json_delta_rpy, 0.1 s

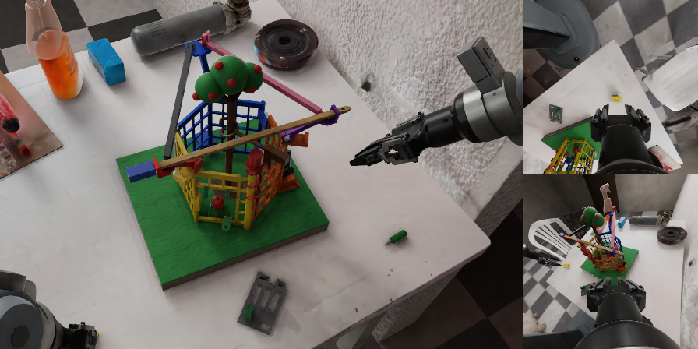R 447 -187 203, 40 52 -76, 54 -80 -26, 19. L 377 282 72, 26 -13 -96, 43 90 -1, 48. Camera 66 184 845, 51 -28 -81, -38 -92 8

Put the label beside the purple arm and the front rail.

{"right": {"grip": 0.19}, "left": {"position": {"x": 0.5, "y": 0.1, "z": -1.0}, "grip": 0.48}}
